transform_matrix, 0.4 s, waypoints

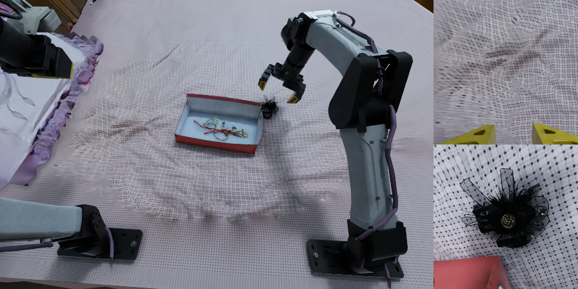R 490 -174 94, 10 19 -98, -39 -89 -22, 94. L 278 361 310, 48 2 -87, 1 -100 -2, 22. Camera -69 -5 548, 59 6 -81, 6 -100 -3
right matrix: 0.914 -0.393 0.101 0.490 -0.405 -0.894 0.191 -0.174 0.015 -0.216 -0.976 0.094; gripper: 0.094
left matrix: 0.874 0.009 0.485 0.278 0.000 -1.000 0.019 0.361 0.485 -0.016 -0.874 0.310; gripper: 0.022

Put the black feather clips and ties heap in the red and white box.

right matrix: 0.914 -0.398 0.078 0.496 -0.405 -0.896 0.183 -0.166 -0.003 -0.199 -0.980 0.041
left matrix: 0.875 0.009 0.484 0.278 0.000 -1.000 0.017 0.361 0.484 -0.015 -0.875 0.310; gripper: 0.023
